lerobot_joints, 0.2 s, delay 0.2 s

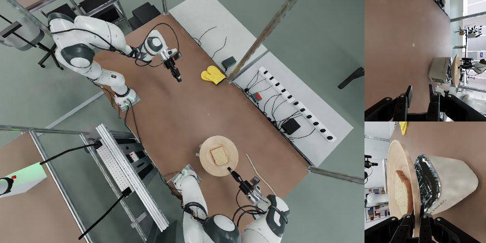R joints -15 -6 -30 -142 36 90 -59, 310 -595 233, 2 85 -52, -1 -52 -85, 10. L joints 40 -10 -54 -138 -79 115 35, 441 197 292, -1 -85 -52, -1 -52 85, 36. Camera 160 -191 1094, 11 13 -99, 79 -62 1
{"right_j1.pos": -14.5, "right_j2.pos": -5.6, "right_j3.pos": -30.2, "right_j4.pos": -142.4, "right_j5.pos": 35.8, "right_j6.pos": 89.9, "right_j7.pos": -58.6, "right_grip.pos": 11, "left_j1.pos": 39.8, "left_j2.pos": -9.8, "left_j3.pos": -54.1, "left_j4.pos": -137.7, "left_j5.pos": -79.1, "left_j6.pos": 114.6, "left_j7.pos": 34.7, "left_grip.pos": 40}

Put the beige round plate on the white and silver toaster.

{"right_j1.pos": -15.5, "right_j2.pos": -3.7, "right_j3.pos": -29.6, "right_j4.pos": -141.3, "right_j5.pos": 35.7, "right_j6.pos": 89.1, "right_j7.pos": -60.3, "right_grip.pos": 0, "left_j1.pos": 39.8, "left_j2.pos": -9.8, "left_j3.pos": -54.1, "left_j4.pos": -137.7, "left_j5.pos": -79.2, "left_j6.pos": 114.6, "left_j7.pos": 34.7, "left_grip.pos": 40}
